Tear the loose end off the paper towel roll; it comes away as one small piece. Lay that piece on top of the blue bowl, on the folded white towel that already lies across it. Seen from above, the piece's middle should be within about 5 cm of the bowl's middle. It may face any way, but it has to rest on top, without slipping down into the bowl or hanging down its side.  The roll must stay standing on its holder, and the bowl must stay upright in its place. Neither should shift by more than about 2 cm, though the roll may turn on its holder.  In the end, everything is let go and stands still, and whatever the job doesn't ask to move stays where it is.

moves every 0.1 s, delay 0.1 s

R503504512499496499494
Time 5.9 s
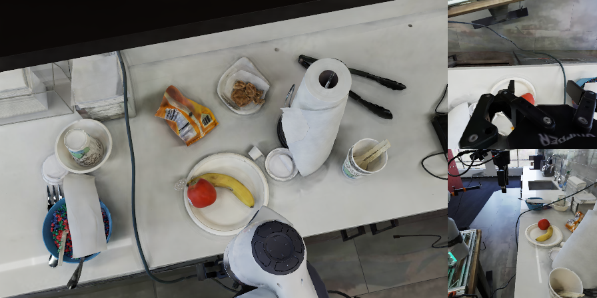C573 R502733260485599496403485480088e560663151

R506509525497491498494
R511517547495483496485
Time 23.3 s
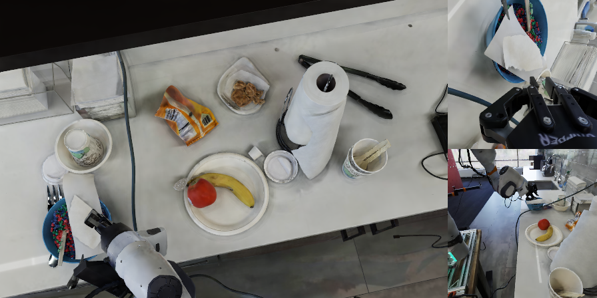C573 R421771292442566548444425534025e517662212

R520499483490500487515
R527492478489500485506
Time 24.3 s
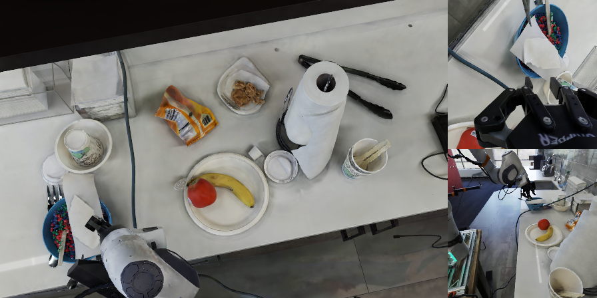C573 R430766285460585535428448546040e530656200

R521449479490500491500
R514468481493499494500
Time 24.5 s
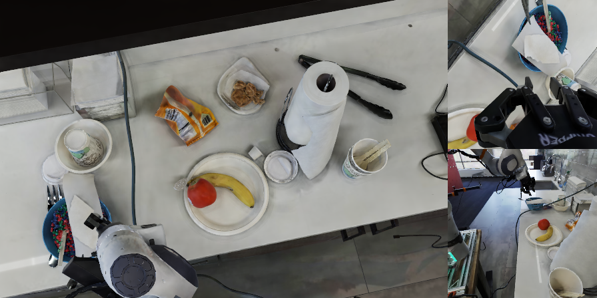C573 R433758284465588532426454549040e537654197

R509485483494499496500e513498488
R505498485496498497500
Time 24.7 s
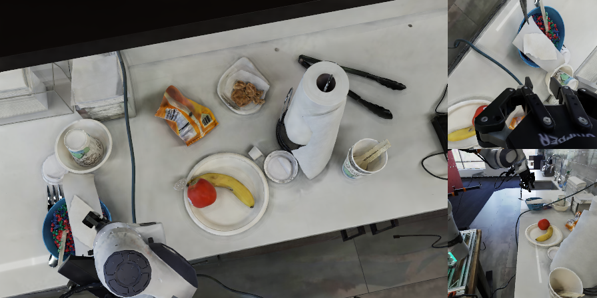C573 R435751283468590530426457551040e541654194

R504503487496498498500
R504503490496498498500
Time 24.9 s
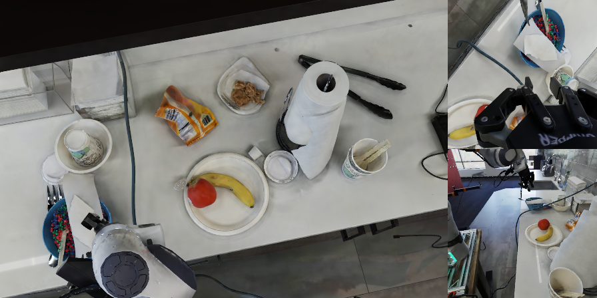C573 R435751282468590530425457551040e541654194

R504503491496498499500
R503501492497499499500
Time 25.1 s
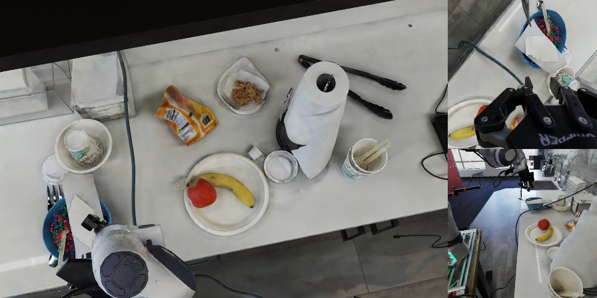C573 R435752281469591528424459551040e541654193

R502499494
R502498496
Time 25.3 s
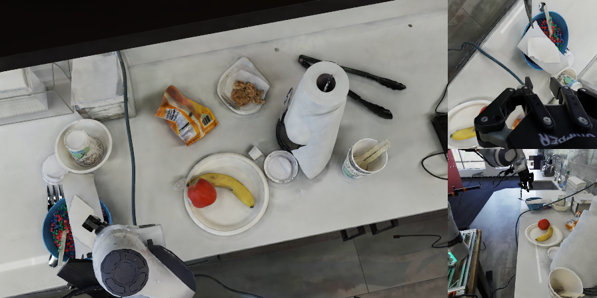C573 R435752281469591527424460551040e541654193

R502497498
R502497499
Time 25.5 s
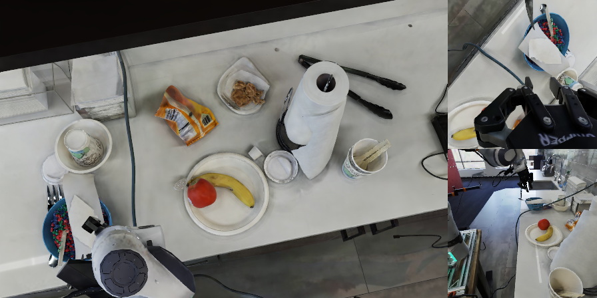C573 R435752280469592526424460551040e541654193

R501498500
R501500499
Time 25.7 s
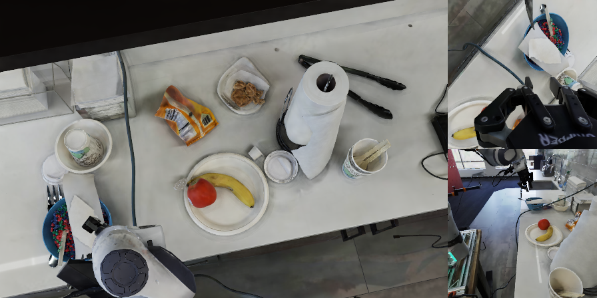C573 R436751280469592526424460551040e542654193

hold
hold
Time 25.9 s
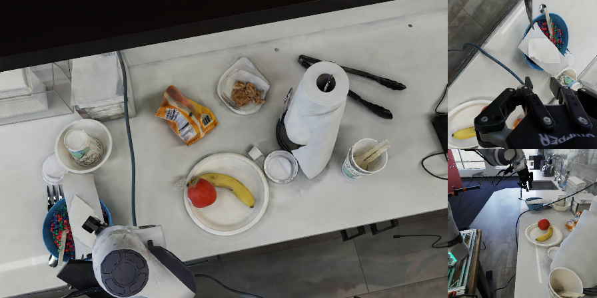C573 R436751280469592526424460551040e542654193

hold
hold
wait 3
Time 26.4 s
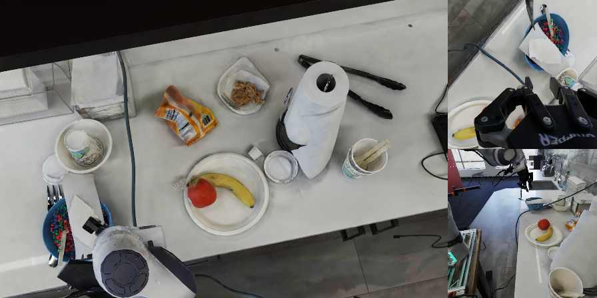C573 R436752280470592526424460551040e542654193

hold
hold
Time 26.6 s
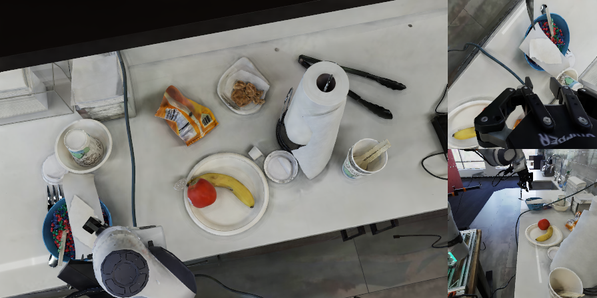C573 R436752280470592526424460551040e542654193

hold
hold
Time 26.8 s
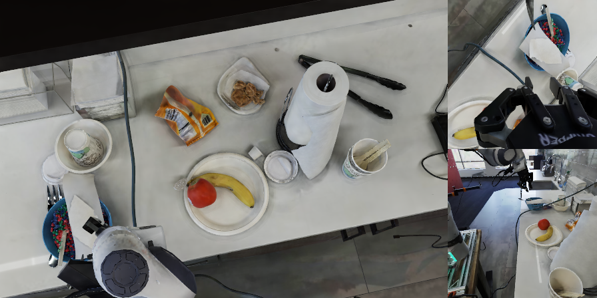C573 R436752280470592526424460551040e542654193

hold
hold
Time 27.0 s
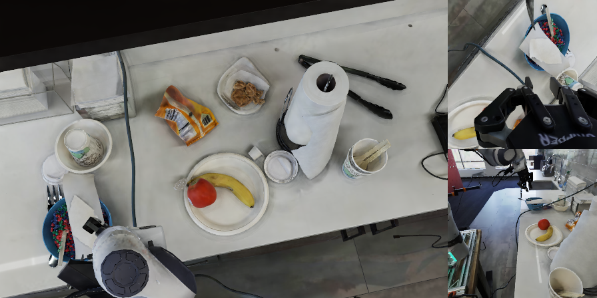C573 R436752280470592526424460551040e542654193

hold
hold
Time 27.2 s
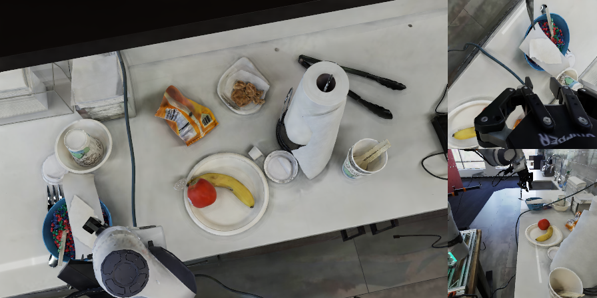C573 R436752280470592526424460551040e542654193

hold
hold
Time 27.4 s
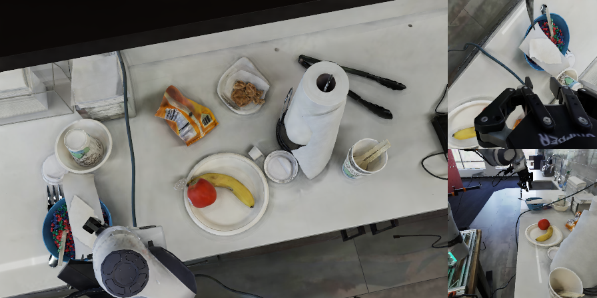C573 R436752280469592526424460551040e542654193

done
